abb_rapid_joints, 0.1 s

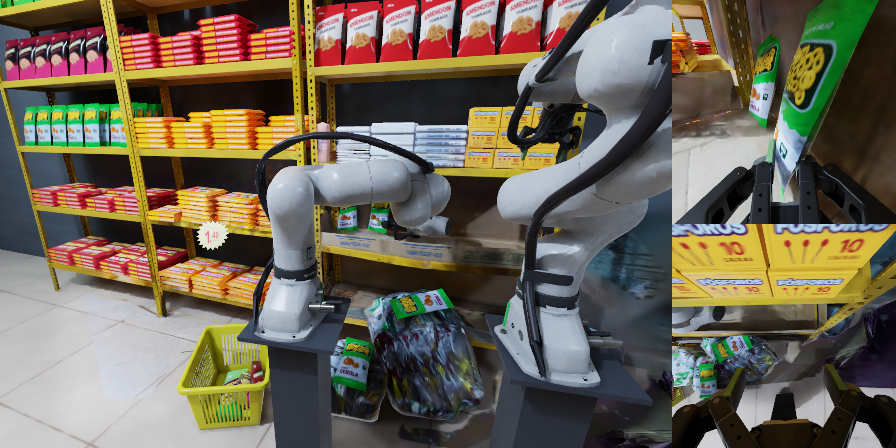R joints -4 -62 -7 -160 -2 125 -4, 348 -365 935, 47 0 -88, -3 -100 -2, 91. L joints -72 84 57 -80 26 126 -122, 714 133 599, 55 82 -15, 83 -56 3, 25. Camera -731 19 1032, 93 22 -29, 23 -97 -1
T_ROB_R: MoveAbsJ [-4.3,-62.1,-6.8,-159.7,-2.5,125.4,-4.0], vmax, fine, tool0;
T_ROB_R: g_MoveTo 90.8;
T_ROB_L: MoveAbsJ [-72.2,84.4,57.1,-80.0,25.6,125.7,-122.0], vmax, fine, tool0;
T_ROB_L: g_MoveTo 25.2;

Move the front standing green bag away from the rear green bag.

T_ROB_L: MoveAbsJ [-70.1,86.0,56.3,-76.5,25.7,124.6,-122.4], vmax, fine, tool0;
T_ROB_L: g_MoveTo 24.6;
